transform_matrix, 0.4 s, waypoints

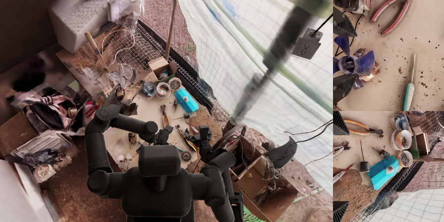R 367 -215 191, 79 15 -60, 16 -99 -3, 108. L 212 0 57, -20 4 -98, -35 -94 4, 71. Camera -43 -29 1354, 40 0 -91, 3 -100 1
right matrix: 0.594 0.160 0.788 0.367 0.073 -0.987 0.145 -0.215 0.801 -0.028 -0.598 0.191; gripper: 0.108
left matrix: 0.914 -0.349 -0.205 0.212 -0.350 -0.936 0.037 0.000 -0.205 0.038 -0.978 0.057; gripper: 0.071

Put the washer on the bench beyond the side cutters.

left matrix: 0.912 -0.352 -0.212 0.212 -0.355 -0.935 0.024 -0.004 -0.207 0.053 -0.977 0.058; gripper: 0.094
